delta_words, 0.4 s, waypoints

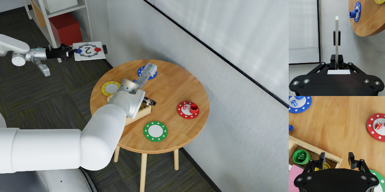R 34 816 688, 34 78 53, 84 0 -54, 45. L -331 762 954, 96 9 28, -9 100 -3, 4. Camera 911, 2 75 66, 100 -2 0

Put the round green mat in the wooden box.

R right 55 down 19 near 40 tipnear 1 cw 1 L right 0 close 4
